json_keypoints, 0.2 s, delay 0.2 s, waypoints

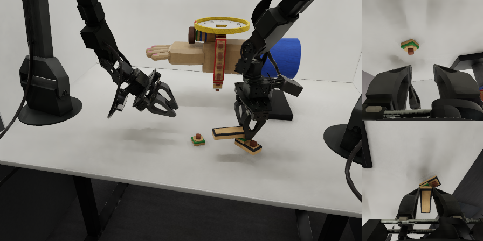R 175 -109 85, 0 -2 -100, -95 -31 0, 31. L 224 94 96, 13 -71 -69, 99 4 14, 29. Camera -451 -73 476, 84 17 -52, 20 -98 0
{"right": {"points": [174.4, -107.0, 204.6, 199.0, -101.0, 84.6, 150.8, -116.7, 84.7]}, "left": {"points": [209.3, 180.1, 178.4, 248.9, 95.4, 99.2, 200.0, 93.3, 92.5]}}

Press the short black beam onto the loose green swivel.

{"right": {"points": [193.8, -47.6, 217.2, 203.2, -41.2, 97.3, 187.3, -53.4, 97.1]}, "left": {"points": [198.3, 240.5, 216.4, 256.7, 162.2, 142.2, 208.8, 156.7, 127.6]}}
